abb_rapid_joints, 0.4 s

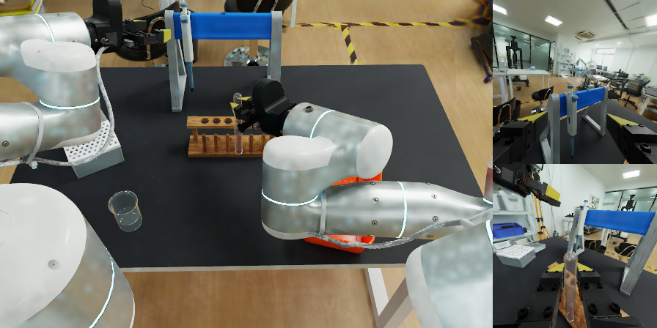R joints -43 50 -57 116 -14 136 -19, 790 30 178, 70 63 -34, 67 -74 0, 19. L joints 86 68 23 108 1 87 2, 927 221 291, 66 -67 -32, -66 -73 16, 85. Camera 53 32 854, 64 -2 -77, -3 -100 0
T_ROB_R: MoveAbsJ [-42.6,50.3,-57.2,116.0,-14.1,135.5,-18.6], vmax, fine, tool0;
T_ROB_R: g_MoveTo 19.1;
T_ROB_L: MoveAbsJ [85.6,68.1,23.4,107.6,0.9,87.3,1.8], vmax, fine, tool0;
T_ROB_L: g_MoveTo 84.6;

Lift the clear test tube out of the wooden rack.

T_ROB_R: MoveAbsJ [-45.1,48.5,-55.2,118.1,-12.0,137.5,-17.9], vmax, fine, tool0;
T_ROB_R: g_MoveTo 0.0;
